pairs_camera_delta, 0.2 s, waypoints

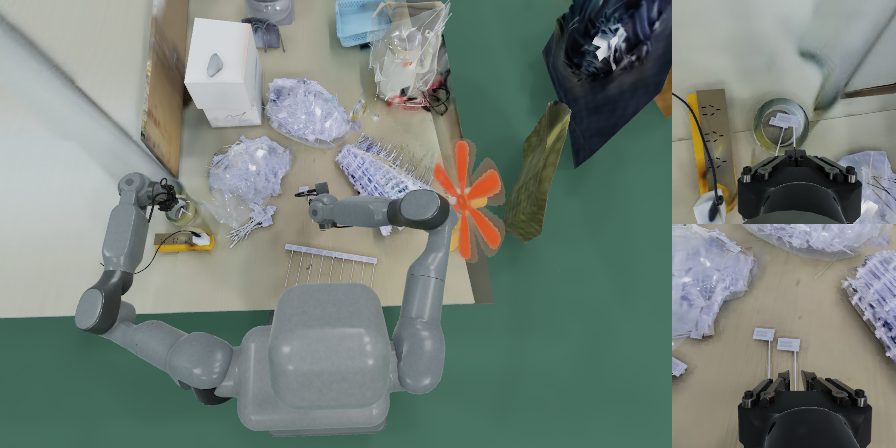R -63 -92 1425, -11 -15 98, 98 -20 8, 19. L -579 -79 1342, -6 8 99, 7 -99 9, 1. Camera 1346, 1 -36 -93

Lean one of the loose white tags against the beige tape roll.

R: position x=-4 y=+2 z=+1 rotation rx=-0.2 ry=+0.0 rz=+0.2 | L: position x=-3 y=-1 z=+1 rotation rx=+0.2 ry=+0.1 rz=-0.3 grip=-1
